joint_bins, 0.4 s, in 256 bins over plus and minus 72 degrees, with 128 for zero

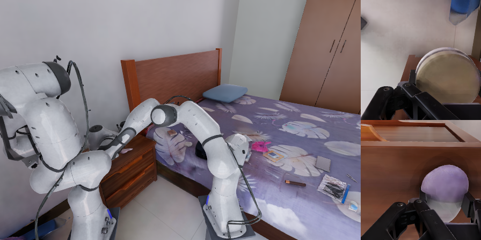R joints 44 57 23 -79 -37 143 37, 375 380 14, 16 19 -97, -70 71 2, 50. L joints 18 -12 27 -162 11 151 79, 267 554 104, 0 -1 -100, 70 71 -1, 76. Camera -535 -9 794, 88 -14 -45, -16 -99 0

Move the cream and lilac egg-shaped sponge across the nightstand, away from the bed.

128 128 128 128 128 128 128 28 128 128 128 128 128 127 128 102
